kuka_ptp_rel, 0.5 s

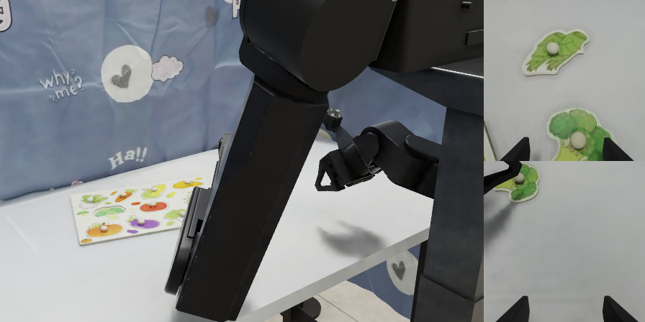R joints 16 11 40 -128 17 -38 68, 260 -111 82, 71 0 -71, 0 -100 0, 46. L joints 17 -9 -41 95 18 -3 -57, 422 -37 45, 51 -50 -70, -71 -70 -2, 47. Camera -411 609 510, 74 -56 -37, -60 -80 0

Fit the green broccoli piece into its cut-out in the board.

R: PTP_REL {A1 0.05, A2 0.18, A3 0.03, A4 0.02, A5 -0.15, A6 0.08, A7 -0.30}
R: GRIP(47.9)
L: PTP_REL {A1 -0.09, A2 0.20, A3 -0.06, A4 -0.19, A5 -0.20, A6 0.02, A7 0.07}
L: GRIP(47.9)
